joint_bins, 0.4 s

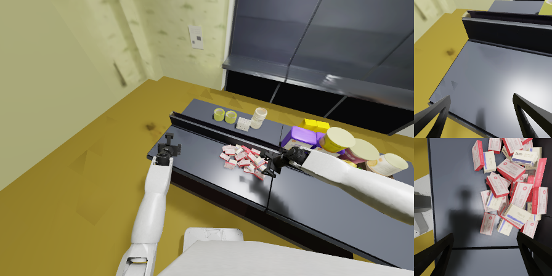R joints -33 -65 67 101 -28 -36 32, 478 -276 168, 16 34 -93, 91 -42 0, 89. L joints -5 9 1 -96 0 40 1, 605 294 178, 79 7 -61, -1 -99 -14, 89. Torso joints -135. Base. Camera 158 60 896, 58 1 -82, 2 -100 0

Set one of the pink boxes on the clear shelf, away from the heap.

128 128 128 128 128 128 128 253 128 128 128 128 128 128 128 252 128 143 135 132
